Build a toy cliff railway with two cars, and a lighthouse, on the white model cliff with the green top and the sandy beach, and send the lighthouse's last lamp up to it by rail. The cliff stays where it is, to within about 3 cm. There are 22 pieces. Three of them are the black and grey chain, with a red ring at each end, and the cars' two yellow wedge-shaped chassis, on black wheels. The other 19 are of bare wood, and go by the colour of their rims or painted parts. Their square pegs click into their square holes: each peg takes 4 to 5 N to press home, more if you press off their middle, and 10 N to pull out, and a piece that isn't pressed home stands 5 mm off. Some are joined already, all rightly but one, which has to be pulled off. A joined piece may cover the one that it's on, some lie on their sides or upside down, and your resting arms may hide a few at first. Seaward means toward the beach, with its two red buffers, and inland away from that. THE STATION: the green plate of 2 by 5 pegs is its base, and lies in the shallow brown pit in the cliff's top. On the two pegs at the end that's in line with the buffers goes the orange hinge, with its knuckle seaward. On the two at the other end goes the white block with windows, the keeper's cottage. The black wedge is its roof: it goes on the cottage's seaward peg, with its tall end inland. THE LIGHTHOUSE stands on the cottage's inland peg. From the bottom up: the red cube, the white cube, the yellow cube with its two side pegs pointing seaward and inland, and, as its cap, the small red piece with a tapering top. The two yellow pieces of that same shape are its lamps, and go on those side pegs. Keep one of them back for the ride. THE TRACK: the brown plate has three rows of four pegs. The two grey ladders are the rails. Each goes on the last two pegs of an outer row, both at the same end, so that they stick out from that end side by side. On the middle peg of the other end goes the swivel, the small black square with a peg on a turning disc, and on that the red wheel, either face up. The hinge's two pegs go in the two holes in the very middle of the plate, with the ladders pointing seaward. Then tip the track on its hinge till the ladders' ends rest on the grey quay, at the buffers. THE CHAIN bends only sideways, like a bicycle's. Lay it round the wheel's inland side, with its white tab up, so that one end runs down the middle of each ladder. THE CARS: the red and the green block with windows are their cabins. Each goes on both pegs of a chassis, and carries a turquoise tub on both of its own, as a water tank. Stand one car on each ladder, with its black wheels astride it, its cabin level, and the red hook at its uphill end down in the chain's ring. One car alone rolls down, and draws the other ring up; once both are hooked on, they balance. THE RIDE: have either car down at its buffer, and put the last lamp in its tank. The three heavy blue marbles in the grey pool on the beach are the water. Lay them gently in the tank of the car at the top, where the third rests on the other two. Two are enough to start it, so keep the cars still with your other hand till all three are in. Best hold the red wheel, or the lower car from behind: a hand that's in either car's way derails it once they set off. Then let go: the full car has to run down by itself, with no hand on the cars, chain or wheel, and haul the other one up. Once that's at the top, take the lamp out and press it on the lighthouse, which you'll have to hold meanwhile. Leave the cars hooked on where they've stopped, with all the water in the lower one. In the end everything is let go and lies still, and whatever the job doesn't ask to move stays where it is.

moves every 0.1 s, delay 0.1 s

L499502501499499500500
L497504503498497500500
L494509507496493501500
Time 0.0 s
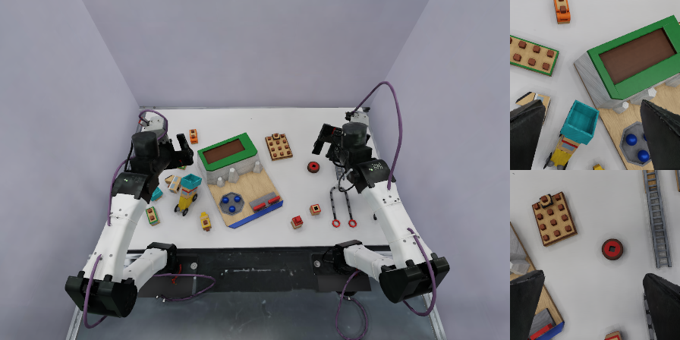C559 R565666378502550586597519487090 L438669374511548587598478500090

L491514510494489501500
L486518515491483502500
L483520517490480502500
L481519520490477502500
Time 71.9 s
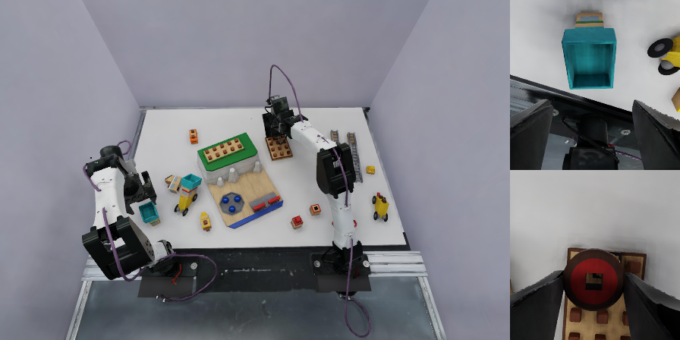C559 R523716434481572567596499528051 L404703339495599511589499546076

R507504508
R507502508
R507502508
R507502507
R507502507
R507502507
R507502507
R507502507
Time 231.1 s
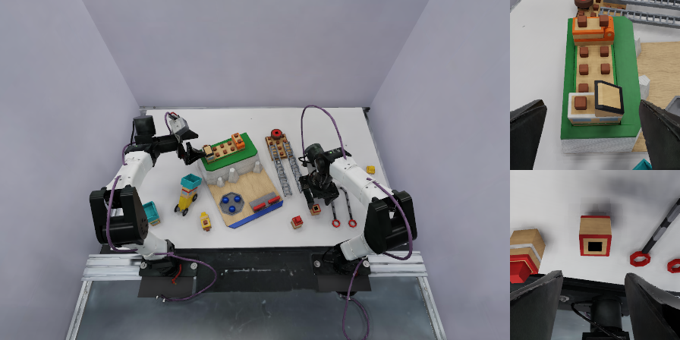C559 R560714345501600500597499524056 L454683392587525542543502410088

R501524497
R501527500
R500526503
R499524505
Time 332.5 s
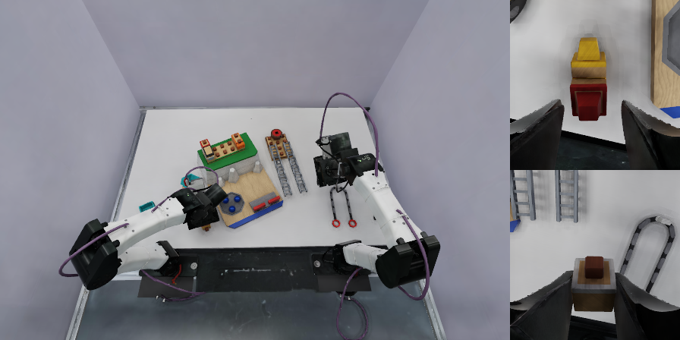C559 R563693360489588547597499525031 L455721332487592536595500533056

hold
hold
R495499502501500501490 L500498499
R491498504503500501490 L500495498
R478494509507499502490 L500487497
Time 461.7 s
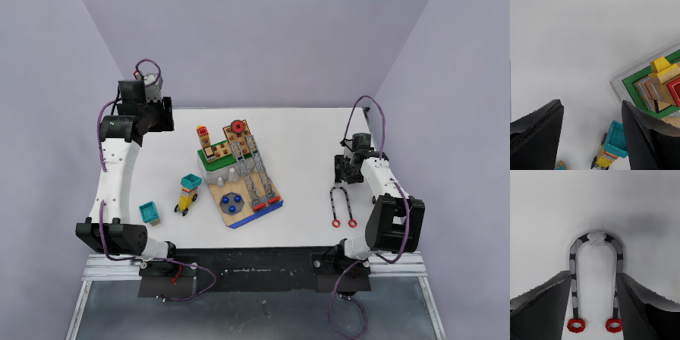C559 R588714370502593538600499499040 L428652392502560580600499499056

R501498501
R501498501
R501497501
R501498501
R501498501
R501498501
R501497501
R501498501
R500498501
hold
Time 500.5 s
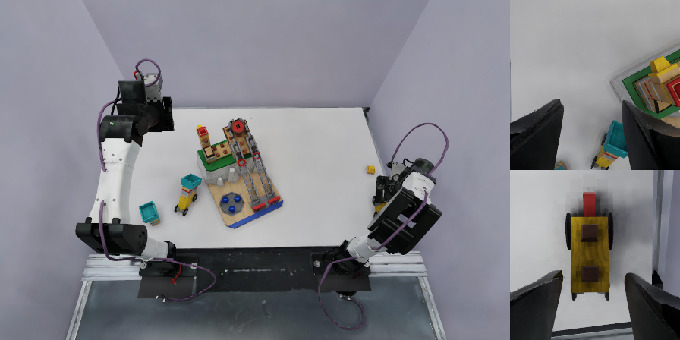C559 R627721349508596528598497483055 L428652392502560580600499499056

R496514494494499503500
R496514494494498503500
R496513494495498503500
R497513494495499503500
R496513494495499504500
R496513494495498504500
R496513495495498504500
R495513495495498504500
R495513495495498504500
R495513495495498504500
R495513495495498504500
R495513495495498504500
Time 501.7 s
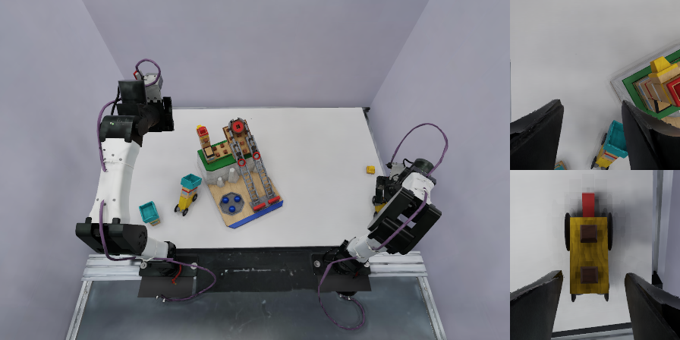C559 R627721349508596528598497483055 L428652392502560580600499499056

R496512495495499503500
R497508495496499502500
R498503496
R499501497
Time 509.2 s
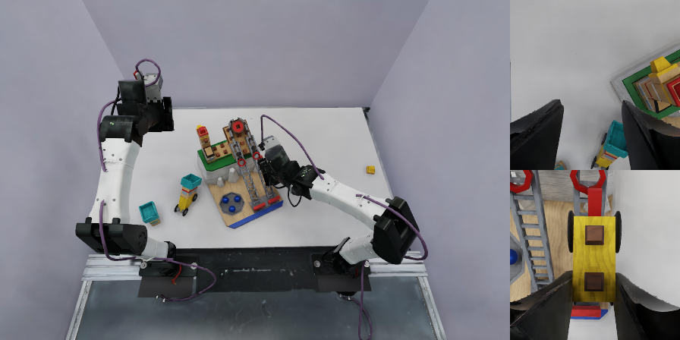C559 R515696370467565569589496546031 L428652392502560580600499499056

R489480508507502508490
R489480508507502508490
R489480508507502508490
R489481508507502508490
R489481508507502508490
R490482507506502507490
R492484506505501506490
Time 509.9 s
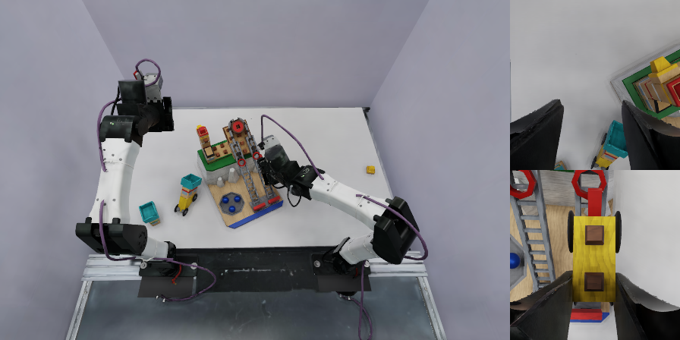C559 R514696371467564570589496546031 L428652392502560580600499499056

R492484506505501506490
R492484506505501506490
R492484506505501506490
R492484506505501506490
R492484506505501506490
R493485505504501505490
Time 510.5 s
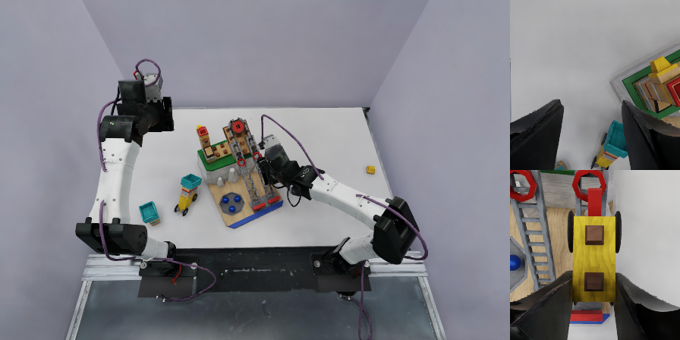C559 R514695371467563570589496545031 L428652392502560580600499499056

R494487504504501504490
R496489502503501503490
R497490502502500503490
R498491502502500502490
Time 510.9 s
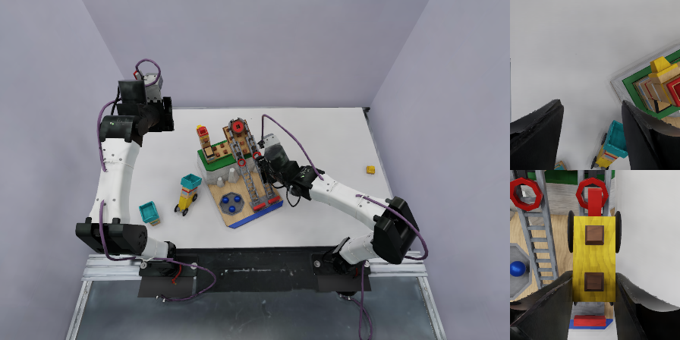C559 R512694372466560572589498545031 L428652392502560580600499499056

R498491502
R498491502
R498495503503500503490
R498498504503500504490
R498501504504501504490
R499506503504501504490
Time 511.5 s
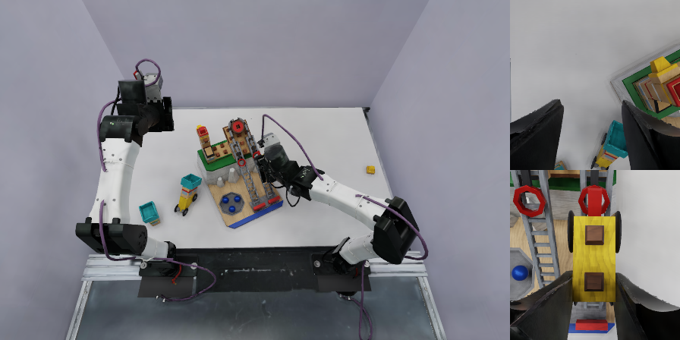C559 R511693373464558573589499545031 L428652392502560580600499499056

R500508503504501503490
R500506503504501503490
R499504504504501504490
R499504504504501504490
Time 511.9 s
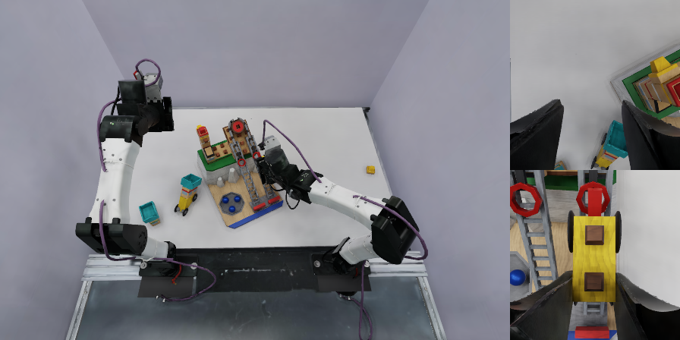C559 R511696373464556575590499544031 L428652392502560580600499499056

R499504503503500503490
R500502502
hold
hold
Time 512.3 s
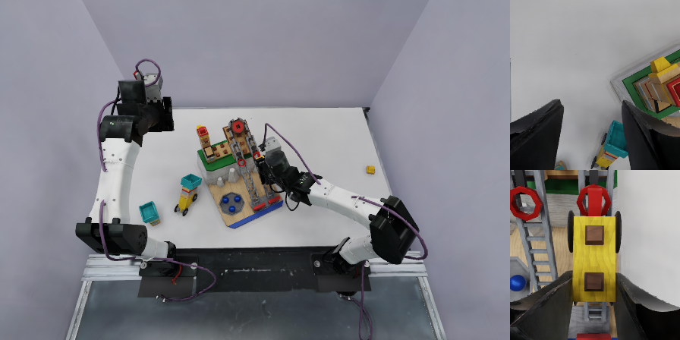C559 R511697374462553576590501544031 L428652392502560580600499499056

R502502500
R502502500
R503503500
R502502500
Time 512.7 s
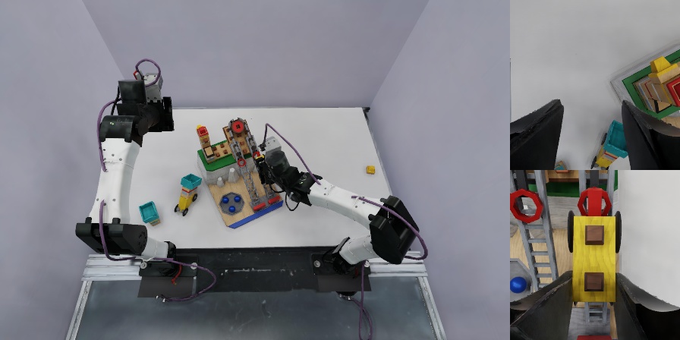C559 R511697374462552576590501544031 L428652392502560580600499499056

R502502500
R502502500
R502502500
R502502500
R502502500
R502501500
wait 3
R501499501
R501498502
R501498501
R501498501
R501498501
R501498501
R501498501
hold
hold
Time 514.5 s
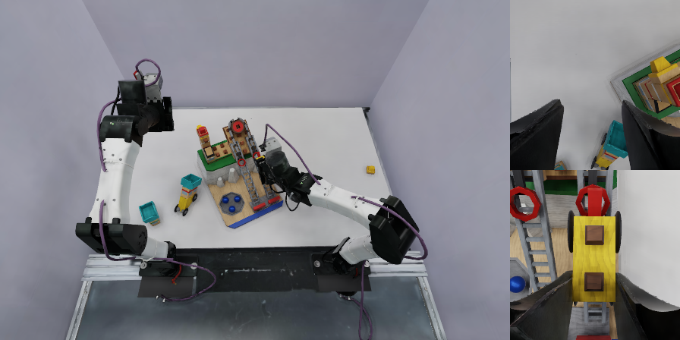C559 R511697374462552576590501544031 L428652392502560580600499499056

hold
hold
hold
hold
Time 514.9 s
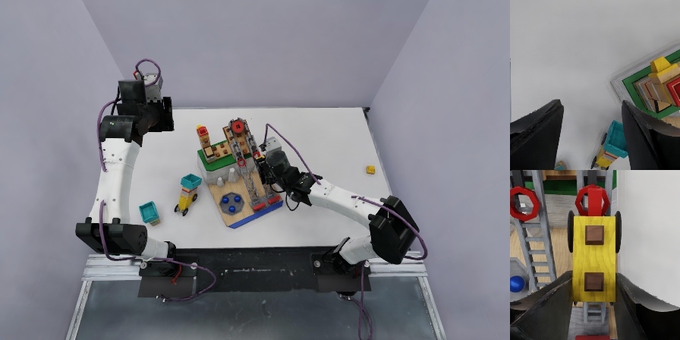C559 R511697374462553576590501544031 L428652392502560580600499499056

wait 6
R500501500
R500502500
R500505500499500499490
R499507500
R499511500498500498490
R499514501497500497490
R499515501497500497490
R499518501497500496490
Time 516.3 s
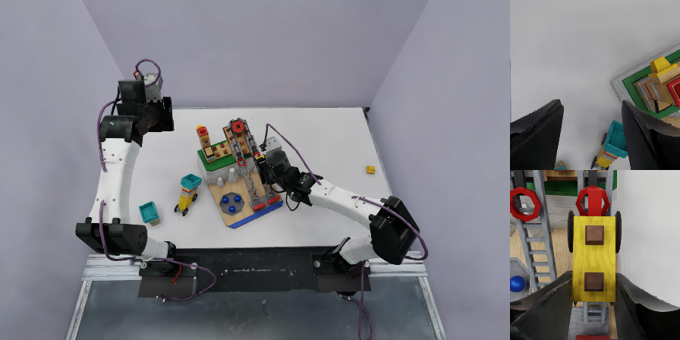C559 R511697374462552576590501544031 L428652392502560580600499499056

R499519501496500496490
R499518501496500496490
R499517501497500496490
R499516501497500497490
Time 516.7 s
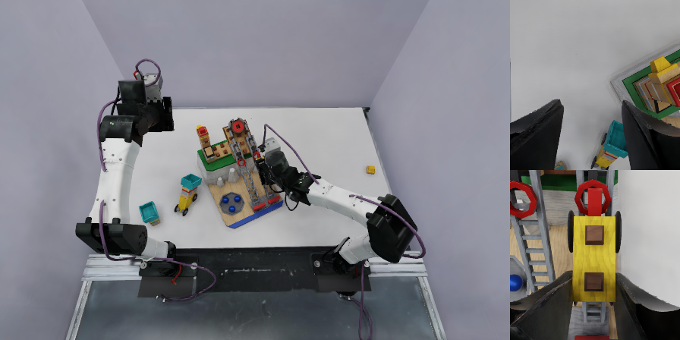C559 R511699374463554575590500544031 L428652392502560580600499499056

R499515500497500497490
R499514500497500497490
R499514500497500497490
R499513500497500497490
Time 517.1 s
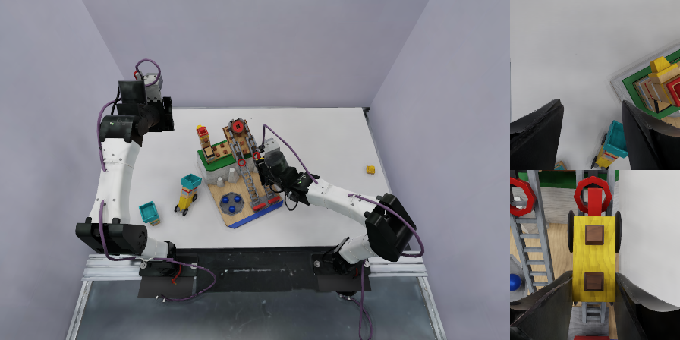C559 R511700374463555575590500544031 L428652392502560580600499499056

R499512500498500497490
R499511500498500498490
R499511500498500498490
R499511500498500498490
R499511500498500498490
R499511500498500498490
R499510500
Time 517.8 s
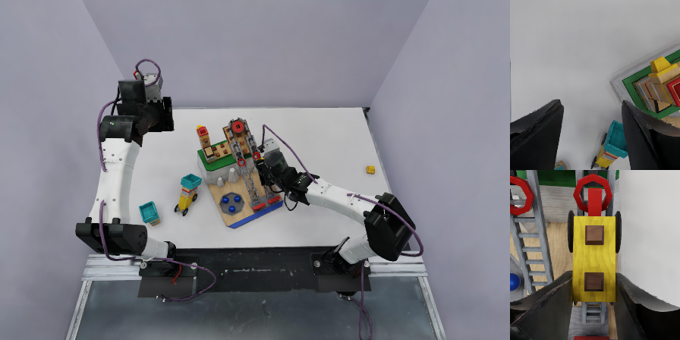C559 R511701374463556575590499544031 L428652392502560580600499499056

R499507500
R500504500
R500504500
R500505499
R501506498
R503509495500500501490
R505512492
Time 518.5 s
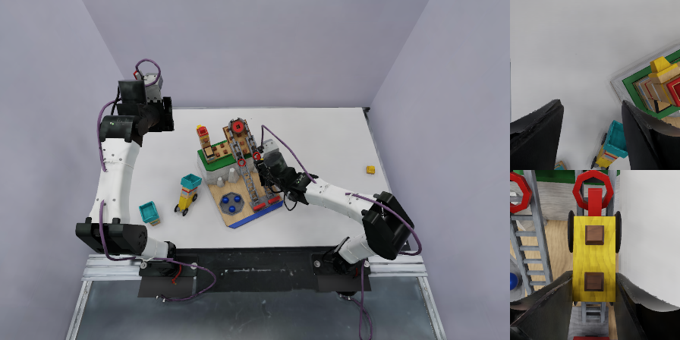C559 R511702374464556574590499544031 L428652392502560580600499499056

R507516488501500502490
R508520485
R510522484
R511524483
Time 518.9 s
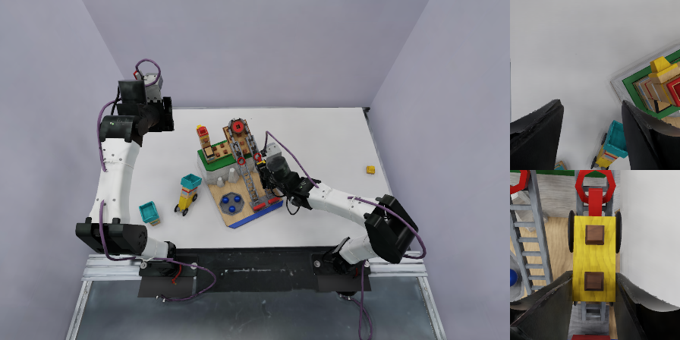C559 R512704372461553575589501545031 L428652392502560580600499499056

R509521487
R509521487498502498490
R508520488497502498490
R509522487497502498490
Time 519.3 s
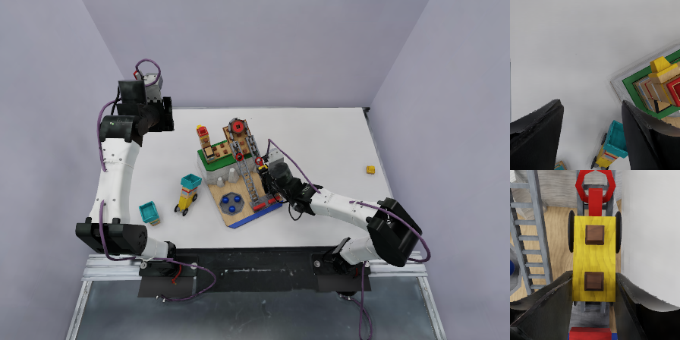C559 R513706370461552576589500546031 L428652392502560580600499499056

R508521488496502498490
R508521488496502498490
R508521488496502498490
R509523487496502498490
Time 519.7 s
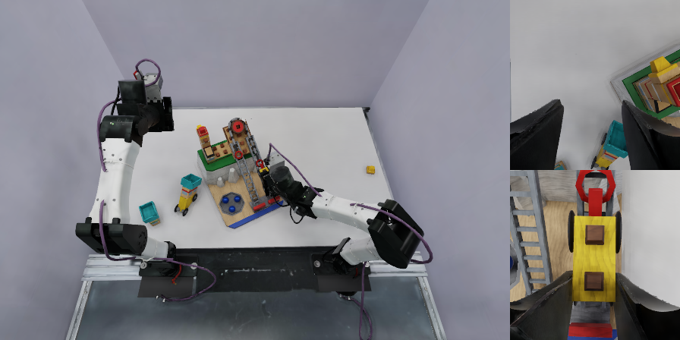C559 R514708368461552576589500546031 L428652392502560580600499499056

R508522488496502498490
R508521489496502498490
R507520489496502497490
R507520490495502497490
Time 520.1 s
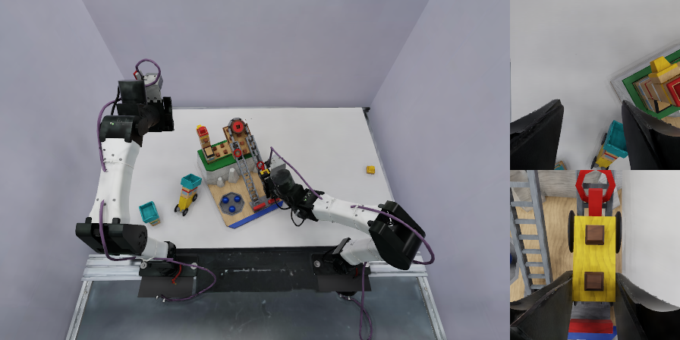C559 R515709366461551577589500545031 L428652392502560580600499499056

R507519491495501497490
R506518491495501498490
R506518491495501497490
R506518491495501497490
R506518492495501497490
R506518492495501497490
R506518492495501497490
R502506497498500499490
R498495502502500501490
R498495502501500501525
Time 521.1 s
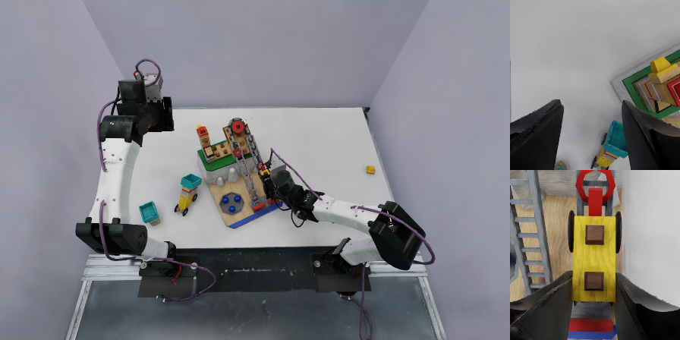C559 R515709366461551577589500545031 L428652392502560580600499499056

R498495502501500501525
R498495502501500501523
R498496501
R498497500
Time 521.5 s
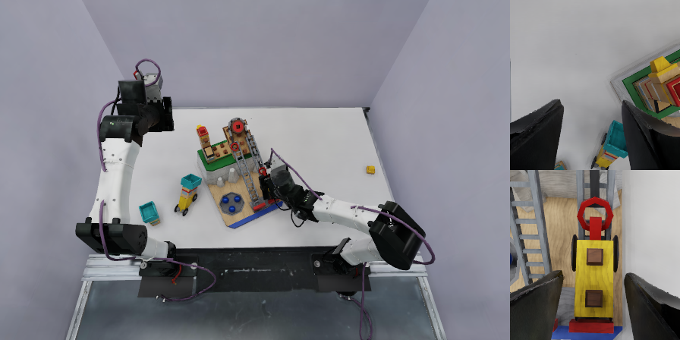C559 R515709366461550577589501545055 L428652392502560580600499499056

R498497500
R498497500
R499497500
R499497500
R499497500
R499497500
R499497500
R499497501
R499498501
R500498501
R499498501
R499497501
R499498500
R499498501
R499497501
R499497501
R499497501
R499497501
R499497501
R499498501
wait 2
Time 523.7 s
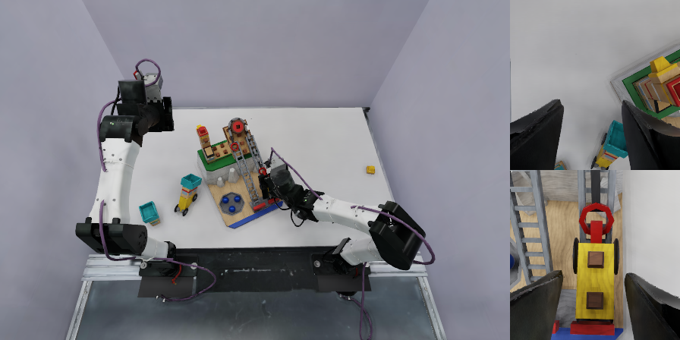C559 R515708367460549578589501545055 L428652392502560580600499499056

hold
hold
R501498499 L499502497499501500532
R502495498 L498505495499503500532
R503486496 L495513487496508501523
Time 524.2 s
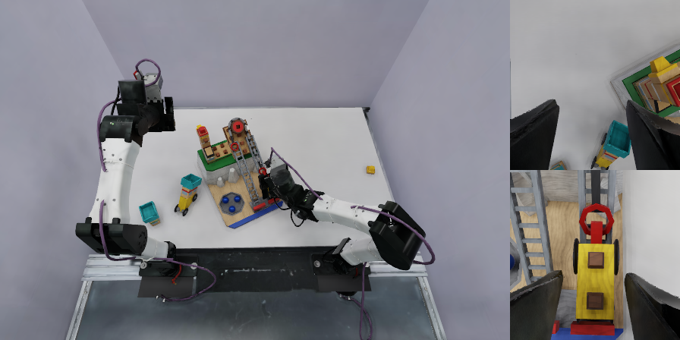C559 R514708367460549577589501545055 L428652392502560580600499499075

R504478493 L492521479494512501500
R506468491 L490527471492517501500
R508463488 L491530465491521501500
R508472488 L496526469491521501500
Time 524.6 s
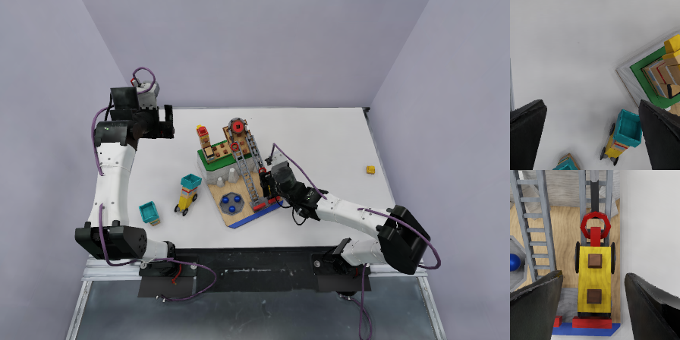C559 R515701366460548578589501545055 L423657388506564577600500492088

R513478485497500497500 L498528468491523501500
R518482483495500495500 L499531467490524502500
R519486483495500495500 L499530468490522501500
R525483480494499495500 L497530465490522502500
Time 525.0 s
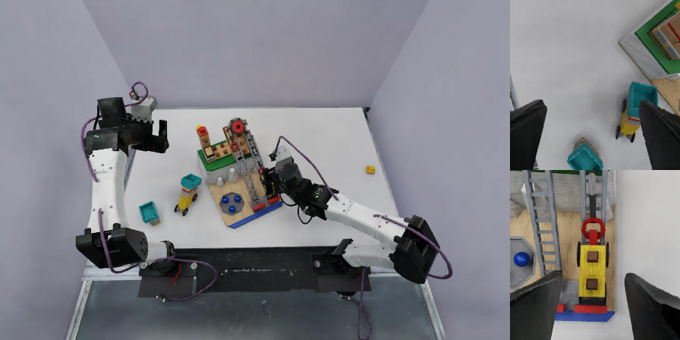C559 R517693364460548578589501545055 L420664381516569571598500478088

R530484478493499495500 L498530464491524502500
R528488480492499495500 L500528467491522501500
R532487479491499494500 L499530464490523501500
R534488477490498494500 L500530464491524501500
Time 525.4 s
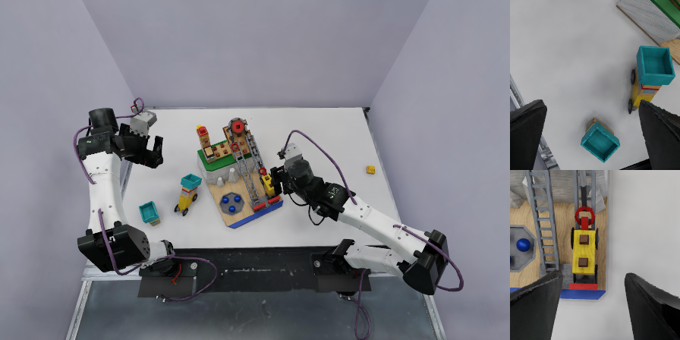C559 R524684359461551576589501545055 L415673372524576560592502461088

R531492478490497493500 L500530466491522500500
R533490475490497494500 L500532464490522501500
R533489474490496493500 L500531464491523501500
R531491475490497493500 L501529466491522501500
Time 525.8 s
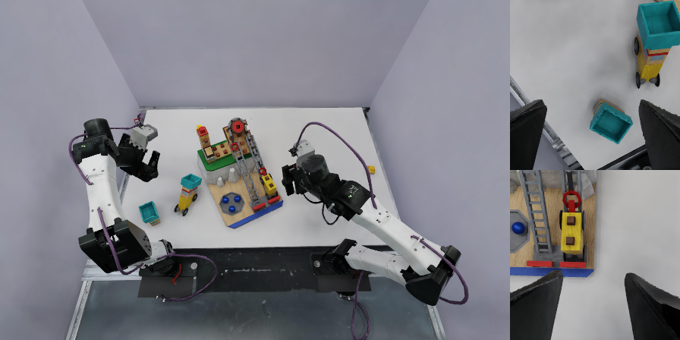C559 R533677354462557573589501545055 L411680364529582550584503446088

R533489474490497493500 L499531464491522501500
R534489472489496493500 L499530464491522501500
R533491473489496494500 L500530466491521500500
R530492474489496494500 L499530464491521501500
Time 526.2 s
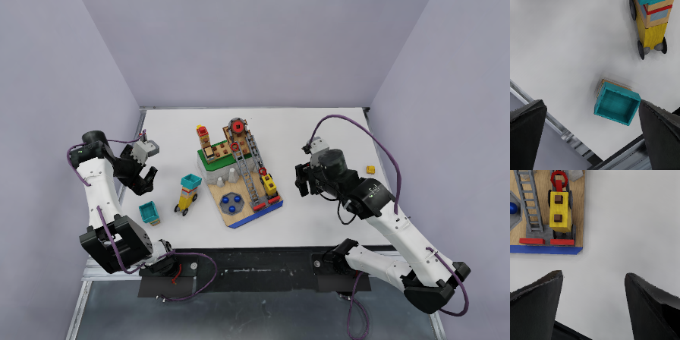C559 R541671350464562570589500545055 L408687357532586541575503434088

R524496475490495495500 L498529465491520502500
R519498477490495495500 L497528465491519503500
R514501481491496496500 L500522471492515502500
R509503484493496497500 L501518474492513501500
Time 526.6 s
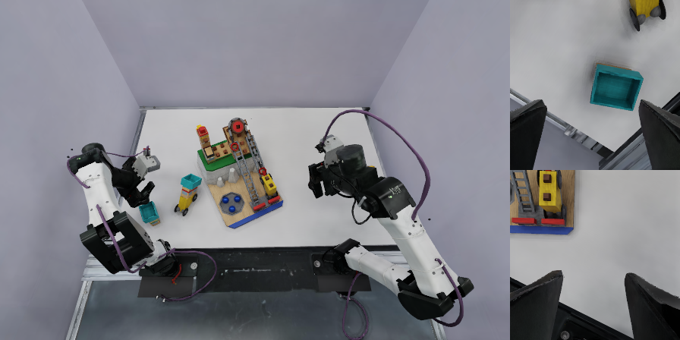C559 R550666346467567567589499545055 L405695349534589531563503423088

R506505488494496498500 L502515476493511500500
R504505491495497498500 L502514476493509500500
R503503493496498499500 L503513477493508499500
R502501493496498500500 L504511479493507499500
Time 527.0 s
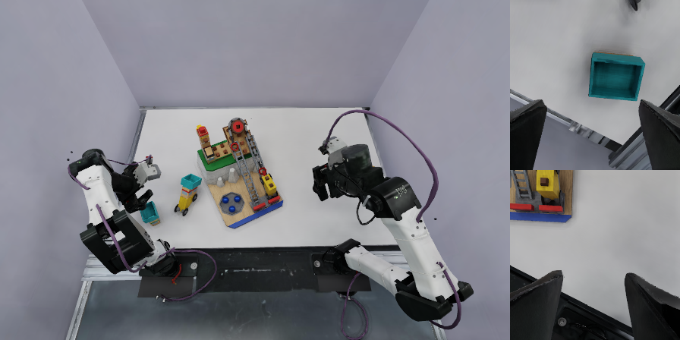C559 R553665343467570563588498547055 L403699346533591525554504416088

R502501494497498500500 L505509480494506499500
R501503495497498500500 L506509480494506498500
R500503496497498500500 L506509480494506498500
R499504496497498500500 L506508481495505498500
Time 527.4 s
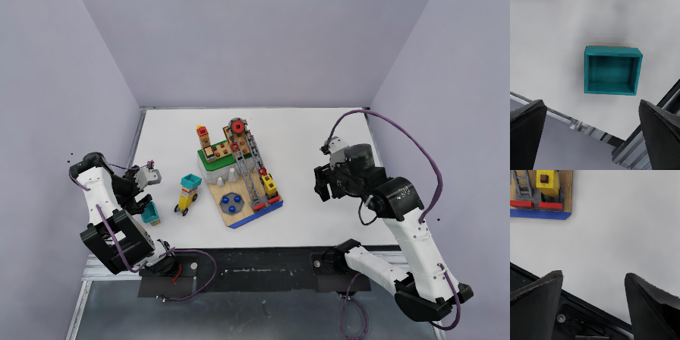C559 R554665342467571563588498548055 L402702344532592522550504413088

R499503497 L507506483495504497500
R499503497 L508505485495503497500
R499503497 L508503487495502497500
R499502497 L509503487495501496500
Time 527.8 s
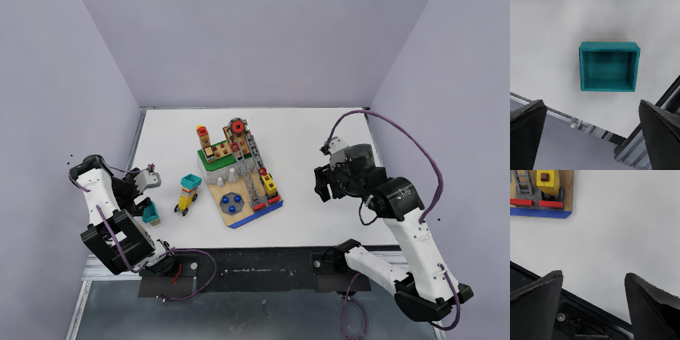C559 R554665342467571562588498548055 L401703342531593521547504412088

R499503497 L509503487495501496500
R499503497 L509503487495501496500
R499503497 L509503488495501496500
R499503497 L509503487495501496500
R499503497 L509503488495501496500
R499503497 L509503488495501496500
R499502498 L509503487495501496500
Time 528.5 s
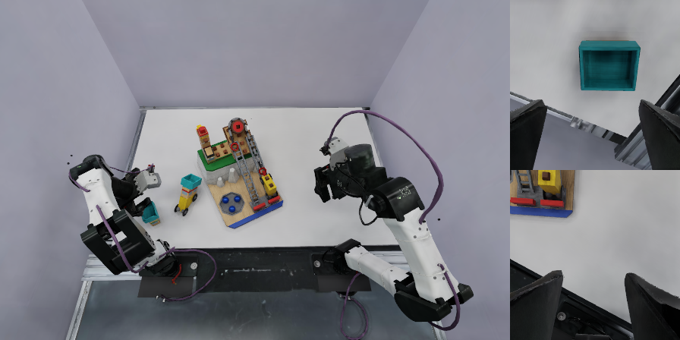C559 R554665341467571562587499549055 L401703342531593521547504412088

R500502499 L509503488495501496500
L510503488495501496500
L510503488495501496500
L510503488495501496500
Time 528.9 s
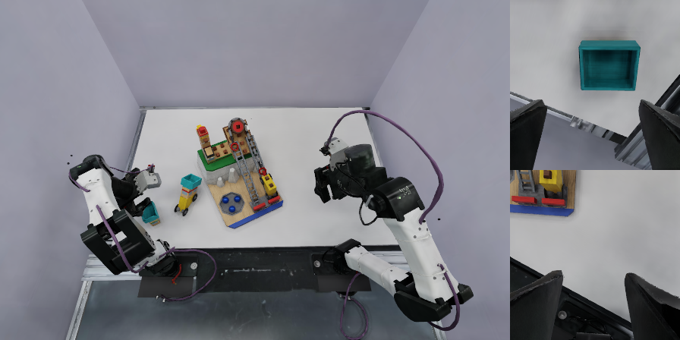C559 R554665341466572561587499549055 L401703342531593521547504412088

L509503487495500496500
L509503488495500496500
L509502488496501496500
L509501489496501496500
L509502489496501496500
L509502489496500496500
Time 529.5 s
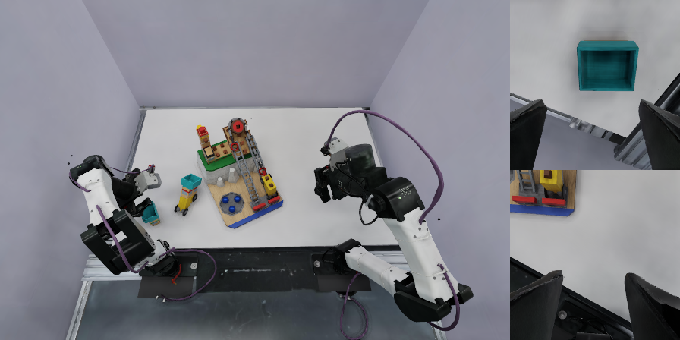C559 R554665341466572561587500549055 L401703342531593520547503412088

L508502489496500496500
L508501489496500496500
L508501490496500496500
L508501490496500496500
L508501490496500496500
L508501490496500496500
L508501490496500496500
L507501491497500497500
L506501493498500497500
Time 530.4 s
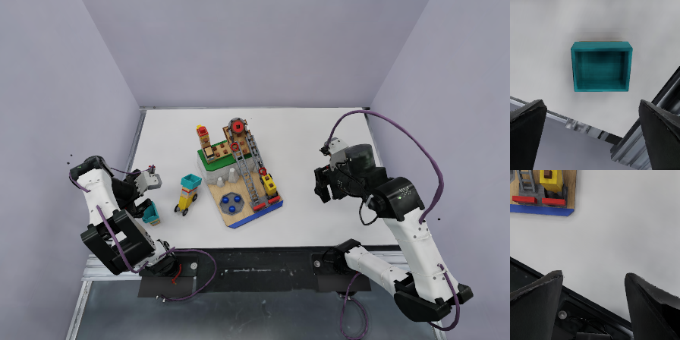C559 R554665341466572561587500549055 L402703340533593518547501412088

L504501496
L502500498
L502500500
L502500500
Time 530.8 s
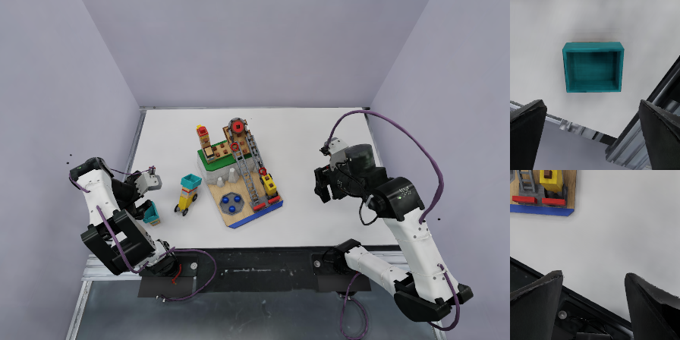C559 R554665341466572561587500549055 L403703339534593517547499412088

L502500500
L502500500
L502500500
L502500500
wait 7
L501502501
L501504501
L501510501
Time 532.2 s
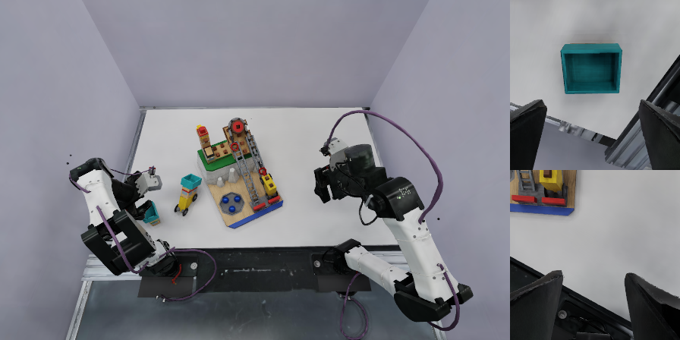C559 R554665341466572561587500549055 L403703339534592517547499412088

L500515502500500501500
L499520504
L497522506502500503500
L496521508503499504500
